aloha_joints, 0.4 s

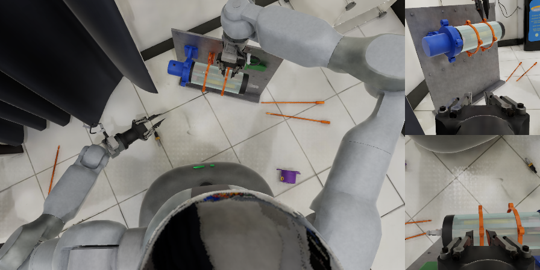R joints 39 65 -84 79 8 22 -72, 499 -93 376, -10 1 -99, 30 95 -2, 23. L joints 72 -39 -4 -85 -27 -25 31, 396 168 243, 55 -79 -28, -84 -54 -11, 23. Camera 123 19 1268, 18 -1 -98, -6 -100 0
[1.257, -0.684, -0.073, -1.488, -0.478, -0.444, 0.548, 0.23, 0.679, 1.127, -1.469, 1.386, 0.133, 0.376, -1.262, 0.24]

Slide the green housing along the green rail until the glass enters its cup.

[1.257, -0.684, -0.073, -1.488, -0.478, -0.444, 0.548, 0.24, 0.795, 0.880, -1.463, 1.611, 0.146, 0.393, -1.197, 0.66]
